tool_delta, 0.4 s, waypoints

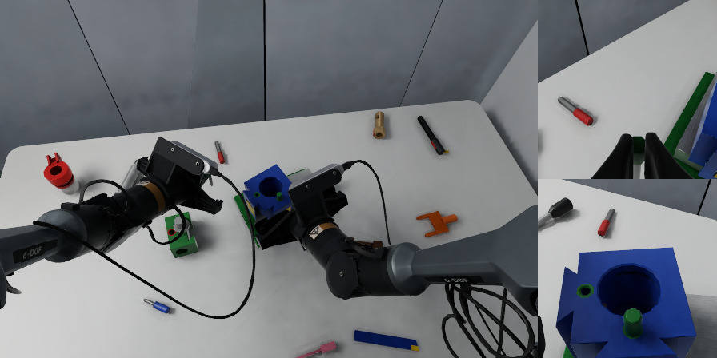R 28 583 341, -39 49 78, 88 -6 47, 99. L -116 551 385, 45 50 74, 85 2 -53, 9. Camera 710, 0 83 55, 100 0 0

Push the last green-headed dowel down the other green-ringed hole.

R498500504500498500501 L490502501499497499491
